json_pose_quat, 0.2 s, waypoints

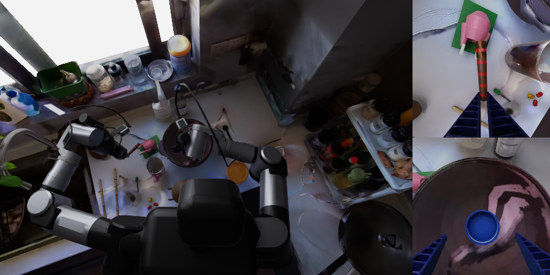R 424 63 128, 37 23 -90, 50 -87 -2, 102. L 353 340 129, 3 -33 -94, -58 -78 25, 11. Camera 31 -7 1263, 34 -1 -94, 0 -100 2
{"right": {"position": [0.424, 0.063, 0.128], "rotation": [0.065, -0.942, -0.250, -0.214], "gripper": 0.102}, "left": {"position": [0.353, 0.340, 0.129], "rotation": [0.153, 0.940, -0.298, 0.066], "gripper": 0.011}}

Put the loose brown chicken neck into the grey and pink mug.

{"right": {"gripper": 0.103}, "left": {"position": [0.345, 0.322, 0.152], "rotation": [0.188, 0.962, -0.197, 0.015], "gripper": 0.000}}
